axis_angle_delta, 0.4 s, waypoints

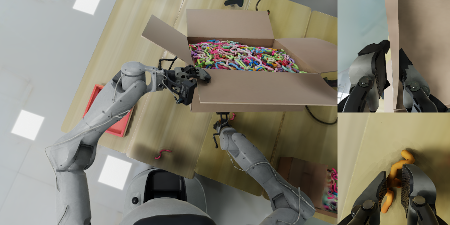R 434 -287 15, 45 0 -89, 1 -100 1, 16. L 526 -127 471, 7 -99 -12, -63 5 -77, 6. Camera 295 6 1123, 17 -1 -99, 1 -100 1

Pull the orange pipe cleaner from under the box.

right position: -6.1 -0.1 9.9; rotation: -0.92 -0.32 0.21 0.3; gripper: 0.0
left position: 0.0 0.0 0.0; rotation: 0.41 -0.78 0.48 0.1; gripper: 0.0
